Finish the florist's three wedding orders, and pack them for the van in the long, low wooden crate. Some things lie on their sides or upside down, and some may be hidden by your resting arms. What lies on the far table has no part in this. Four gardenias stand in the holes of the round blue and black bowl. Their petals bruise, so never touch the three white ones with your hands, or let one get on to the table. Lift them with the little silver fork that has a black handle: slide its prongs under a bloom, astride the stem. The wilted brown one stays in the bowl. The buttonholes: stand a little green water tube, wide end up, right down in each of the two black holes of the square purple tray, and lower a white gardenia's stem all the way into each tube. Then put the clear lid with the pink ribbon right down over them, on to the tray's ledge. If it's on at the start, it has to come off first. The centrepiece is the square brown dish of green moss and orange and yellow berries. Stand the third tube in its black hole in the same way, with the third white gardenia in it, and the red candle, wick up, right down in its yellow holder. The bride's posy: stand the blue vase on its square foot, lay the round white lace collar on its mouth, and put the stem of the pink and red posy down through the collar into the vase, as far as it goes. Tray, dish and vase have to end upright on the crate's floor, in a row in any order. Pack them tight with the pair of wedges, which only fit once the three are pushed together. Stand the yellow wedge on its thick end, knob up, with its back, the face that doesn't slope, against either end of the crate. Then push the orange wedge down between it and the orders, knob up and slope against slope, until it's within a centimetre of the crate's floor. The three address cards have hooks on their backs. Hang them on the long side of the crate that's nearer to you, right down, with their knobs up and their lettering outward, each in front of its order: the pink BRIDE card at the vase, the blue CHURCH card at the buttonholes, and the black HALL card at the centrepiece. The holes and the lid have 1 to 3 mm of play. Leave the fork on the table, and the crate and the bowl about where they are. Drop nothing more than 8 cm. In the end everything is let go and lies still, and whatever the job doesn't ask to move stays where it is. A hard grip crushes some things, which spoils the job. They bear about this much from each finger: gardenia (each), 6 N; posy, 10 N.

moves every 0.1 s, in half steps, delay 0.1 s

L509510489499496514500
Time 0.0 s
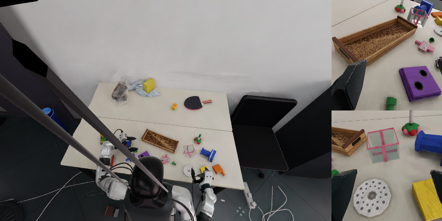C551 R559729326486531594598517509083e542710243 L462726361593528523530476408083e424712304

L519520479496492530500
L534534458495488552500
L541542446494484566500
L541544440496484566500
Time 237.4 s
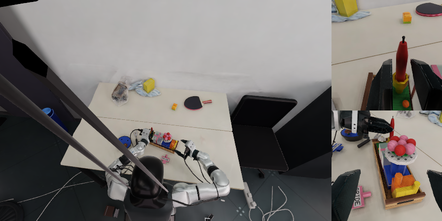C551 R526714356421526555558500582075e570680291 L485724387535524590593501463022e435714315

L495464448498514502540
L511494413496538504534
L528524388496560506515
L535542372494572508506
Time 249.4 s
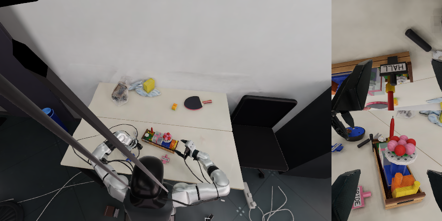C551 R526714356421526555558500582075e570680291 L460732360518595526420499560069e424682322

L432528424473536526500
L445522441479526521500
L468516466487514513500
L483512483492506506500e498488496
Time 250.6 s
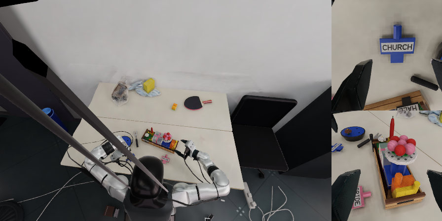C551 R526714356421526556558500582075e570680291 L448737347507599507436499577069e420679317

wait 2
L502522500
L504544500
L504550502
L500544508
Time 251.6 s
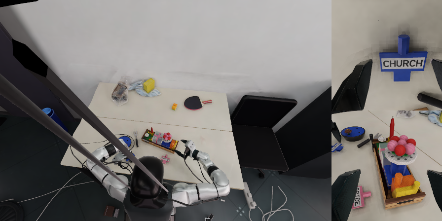C551 R526714356421526556558500582075e570680291 L449748346508600506436500577069e421682318

L502502502500500500470
L502500502500500500470
L500500502500500500482
L502500502500500500487
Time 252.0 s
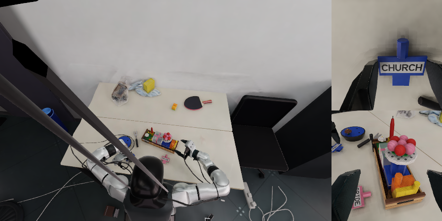C551 R526714356421526556558500582075e570680291 L449749346508600506436500577053e421683319

L502500502500500500487
L500500502500500500487
hold
hold
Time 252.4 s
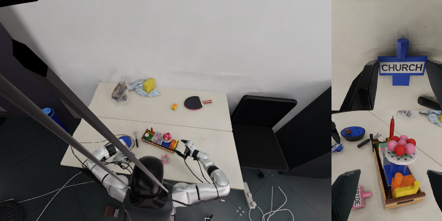C551 R526714356421526556558500582075e570680291 L449749346508600506436500577053e421682319

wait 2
L500480500
L500462500
L512452497493488488490
L526456493485476475490
L544464494473456455490
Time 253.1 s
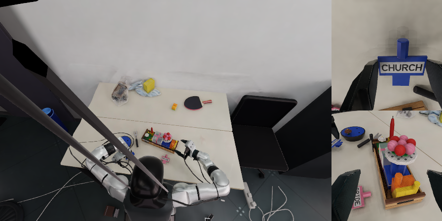C551 R526714356421526556558500582075e570680291 L449743347510599505433503574053e421680318

L556468499469442444490
L564472504464434436490
L567472508464432432490
L563470513464432430490
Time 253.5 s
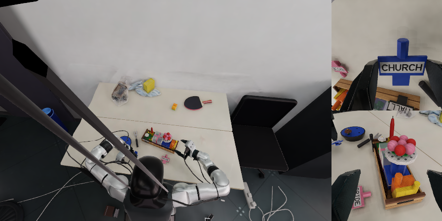C551 R526714356421526556558500582075e570680291 L457739346540591495419538545053e420681317

L563468515464434430490
L559466519462434430490
L555466521462434430490
L553468521460434428490
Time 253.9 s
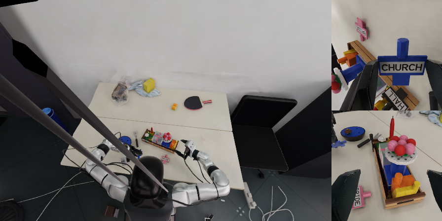C551 R526714356421526556558500582075e570680291 L467736347574568499432574500053e419686315

L551466525460434428490
L546466529458434430490
L544466532458436430490
L542468532456436430490
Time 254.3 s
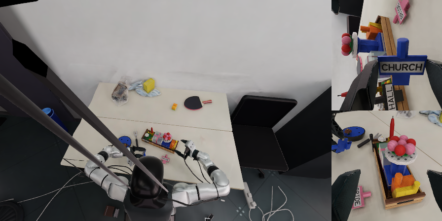C551 R526714356421526556558500582075e570680291 L475734350591536519474588460053e417692312

L538472534456436430490
L534476536454436430490
L532480538454438432490
L528486540452438435490
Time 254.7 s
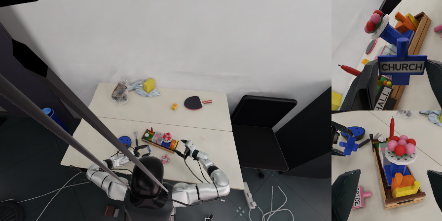C551 R526714356421526556558500582075e570680291 L483730355587507548528573438053e419700309

L524490543452436435490
L521492545450436437490e539566486
L517496547450436439490e549566487
L512494543457444446490
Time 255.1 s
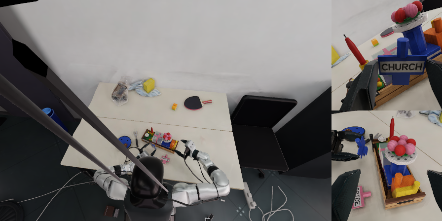C551 R526714356421526556558500582075e570680291 L489730362563495577574533441053e425711308

L508496538463452456490
L503510524476468471490
L501522512485482483490
L496518506494492492490
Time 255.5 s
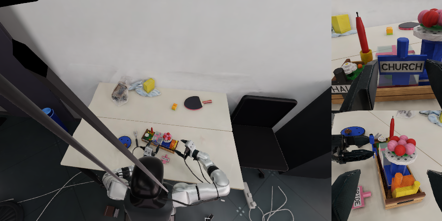C551 R526714356421526556558500582075e570680291 L492731368540500592592502460053e433719307

L496506500498496494490
L500496498
L502496496
L502494496
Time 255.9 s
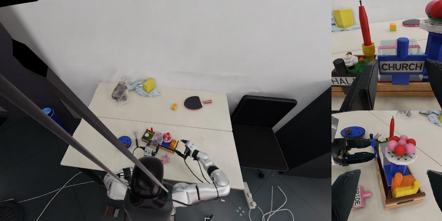C551 R526714356421526556558500582075e570680291 L491733368538501593593501462053e435720307

L502494496
L502494496
L502496498
hold
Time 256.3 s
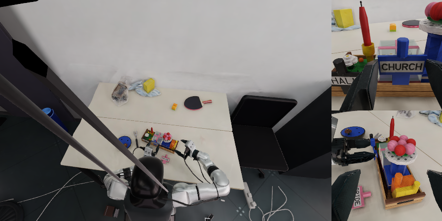C551 R526714356421526556558500582075e570680291 L491732368538500593593500462053e435720307

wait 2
L500502498
L498504496
L498510496
L500514498
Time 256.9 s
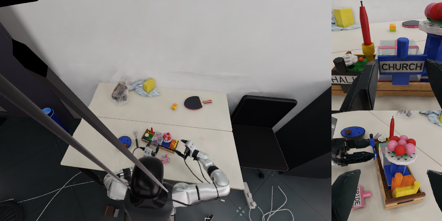C551 R526714356421526556558500582075e570680291 L491732368538500593593499462053e435720306

L500518500
L502518498
L502512498
L504506498
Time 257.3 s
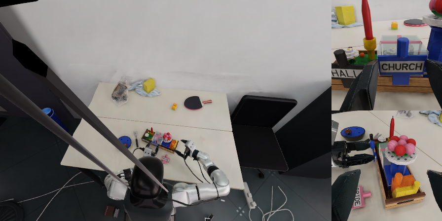C551 R526714356421526556558500582075e570680291 L491735368536501593593498464053e436721306

L506502504
L508502508
L506502508
L504502506
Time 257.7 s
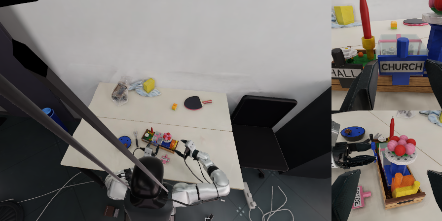C551 R526714356421526556558500582075e570680291 L491735368537501593593499463053e436721306

L502506504
L502510502
L502510502
L502512500
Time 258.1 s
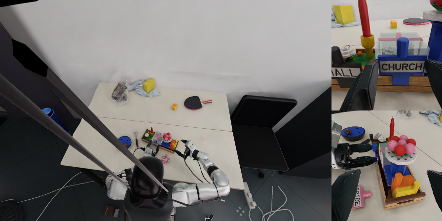C551 R526714356421526556558500582075e570680291 L491736369537501593593499463053e437721306

L502516500
L502516500
L502512500
L502508500
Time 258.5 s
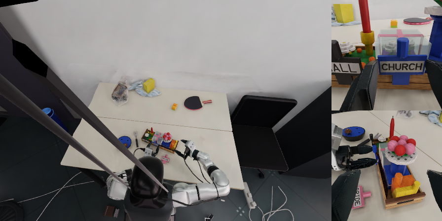C551 R526714356421526556558500582075e570680291 L491738369537500593593497463053e438722305

L502506498
L502506500
L502504500
hold
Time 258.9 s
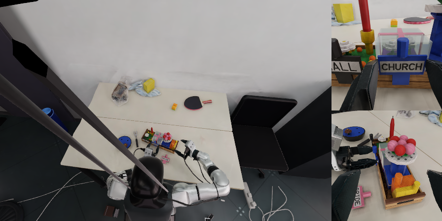C551 R526714356421526556558500582075e570680291 L491739369537500593593498463053e438722305

hold
hold
R492506494505486488494 L502502498500500502514
R485514489509470475494 L502502498500500500509
R477524479516446457500 L498492492500500500505
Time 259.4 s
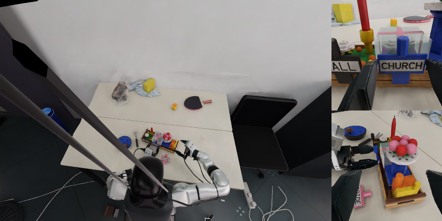C551 R525715355419528552554497584072e570680292 L491739369537501593593500463059e438722305

R472532471521432447500 L493480486
R474538465523426439500 L486466471
R478540465522426437500 L480458459
R482538467522426435500 L446466457500500494500
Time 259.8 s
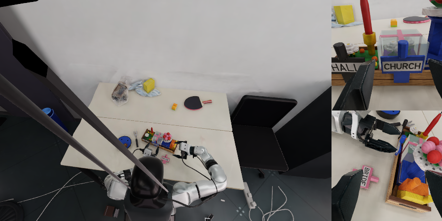C551 R519720350416549522511475596070e569681298 L489736366537501593593501463062e434720304

R482538471524424435500 L416480461502500492500
R483542477524426433500 L396488464502498492500
R483544483522426433500 L396482468504498492500
R481548491522428431500e456516565 L414484475502498492500
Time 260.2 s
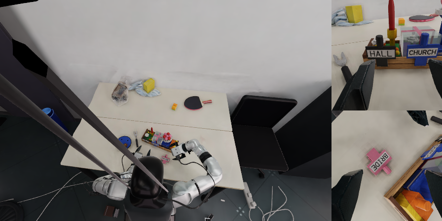C551 R515726345436577496455468584070e564682307 L474735359537502593593502463062e422714297

R480548499522428431500e444516569 L433486482502498492500
R481542513524434437500 L463490492500498492500e487486477
R485536521525438439500 L480494499e495496484
R493532518517456451500 L490496503
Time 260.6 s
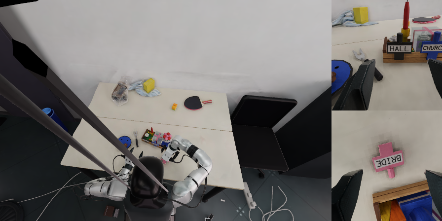C551 R509734344475596487415485550070e555684318 L464733355537500593593500463062e417708293

R497524516514468463500 L494496502
R503512512509484479500 L494500500
R502502508505492490500e488484507 L494502500
R502496506e496482502 L494502500
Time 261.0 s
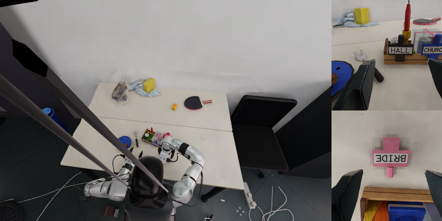C551 R508739345496599490406500533070e547685324 L464732356537500593593499463062e417709292

R498496502 L496500500
hold
R496496502
R496496502
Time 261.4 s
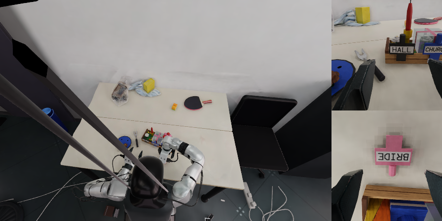C551 R509739345498600491405501532070e547683324 L463733356536500593593498464062e417708292

hold
hold
hold
hold
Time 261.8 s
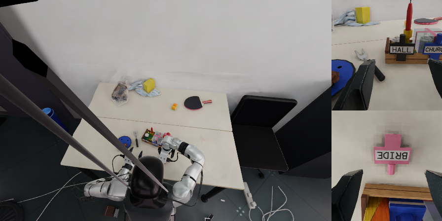C551 R509738346498600491405501532070e547683324 L463733356536500593593498464062e417708292

R500522500
R500544500
R502554500
R504550500
R504536500
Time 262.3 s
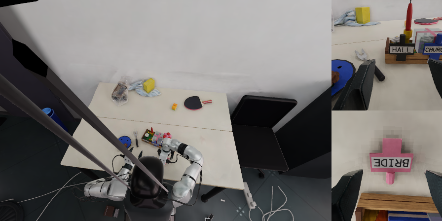C551 R508745345497600491405500532070e546686324 L463733356536500593593498464062e417708292

R504528500
R504518500
R504512500
R504508500500500500469
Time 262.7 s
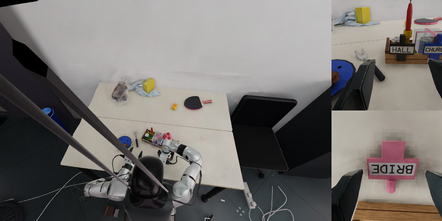C551 R508748345497600491405500532070e545688324 L463733356536500593593498464062e417708292

R502506498500500500469
R502506498500500500483
R502504498500500500487
R504504498500500500487
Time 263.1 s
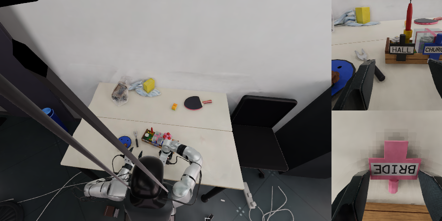C551 R508749346497600491405499533053e545688324 L463733356536500593593498464062e417708292

R504504498498500500487
R504504498
R502504498
R502504498
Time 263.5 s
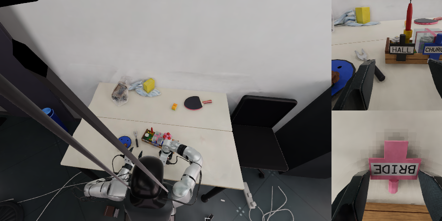C551 R508749346496600492405499532053e545688324 L463733356536500593593498464062e417708292

R502504498
R502504496
R502504496
R502504496
R502504496
R502504498
R502504498
R502504496
R502504496
R502504496
R502482496
R502462496500504498490
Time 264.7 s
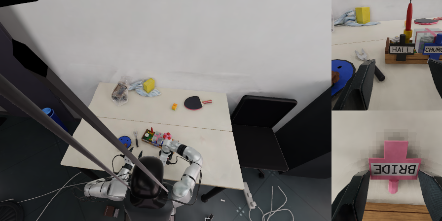C551 R508749346496600491405499532053e546688324 L463733356536500593593498464062e417708292

R497458484500532500490
R487458477502558504490
R488472461502584502490
R489482451500596502490
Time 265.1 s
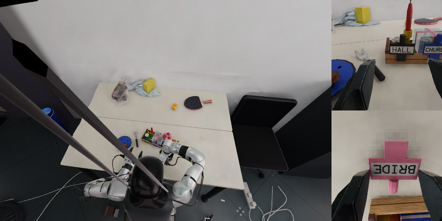C551 R508744342495600492415500553053e549686323 L463733356536500593593498464062e417708292

R495492448502600500490
R499494450502598500490
R502504462504578500490
R502510472504556500490
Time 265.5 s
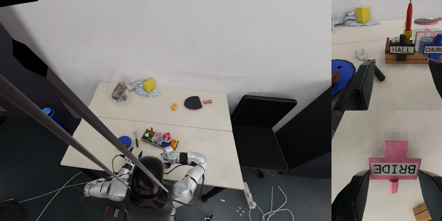C551 R508744333492600495459501591053e551689321 L463733356536500593593498464062e417708292

R501514490504530500490
R500514500504512500490
R498512506
R498512506
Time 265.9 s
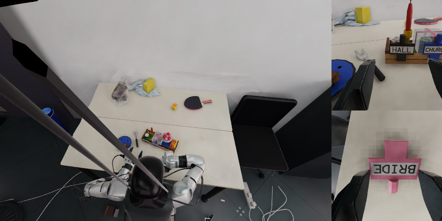C551 R508747330492600497477501597053e550694320 L463733356536500593593498464062e417708292

R498510506
R496508504
R496504504
R496500502
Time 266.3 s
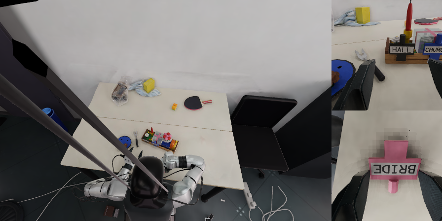C551 R509749331493600497477501597053e550695320 L463733356536500593593498464062e417708292

R496500502
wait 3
R498500502502498500518
R498500502500498500518
R500500500500500500512
